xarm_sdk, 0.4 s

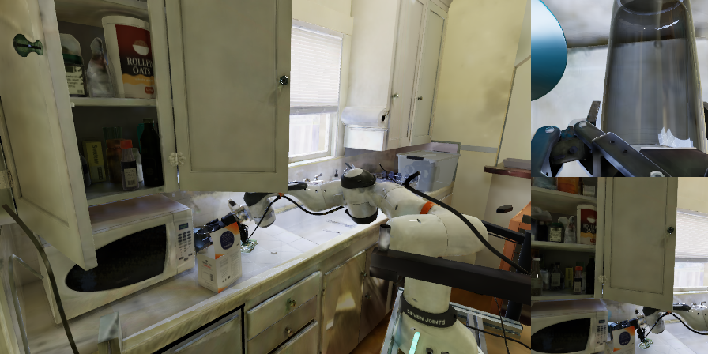R 818 54 103, 50 78 -37, -84 54 1, 86. Camera 1 806 632, 53 -81 -24, -84 -55 0
arm.set_servo_cartesian([817.9, 54.0, 102.7, 179.1, 68.5, -123.4])
arm.set_gripper_position(828)

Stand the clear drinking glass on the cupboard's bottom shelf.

arm.set_servo_cartesian([819.4, 55.1, 102.6, 179.6, 68.2, -122.9])
arm.set_gripper_position(383)
